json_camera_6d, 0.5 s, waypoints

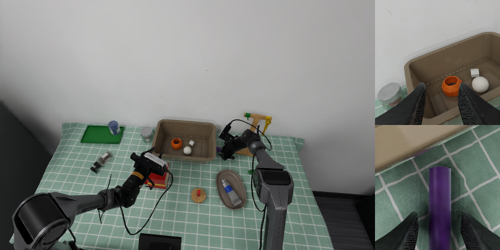R 180 130 1009, -34 35 87, 55 -67 49, 43. L -125 111 817, 36 -55 75, 88 47 -7, 32. Camera 872, 1 -65 -76
{"right": {"position": [0.180, 0.130, 1.009], "rotation": [-0.759, -0.650, -0.036, 0.554, -0.673, 0.490], "gripper": 0.043}, "left": {"position": [-0.125, 0.111, 0.817], "rotation": [0.313, -0.685, -0.658, 0.878, 0.474, -0.075], "gripper": 0.032}}

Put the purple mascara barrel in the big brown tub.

{"right": {"position": [0.180, 0.131, 1.009], "rotation": [-0.758, -0.650, -0.043, 0.553, -0.677, 0.486], "gripper": 0.000}, "left": {"position": [-0.125, 0.111, 0.817], "rotation": [0.314, -0.685, -0.657, 0.877, 0.474, -0.075], "gripper": 0.032}}
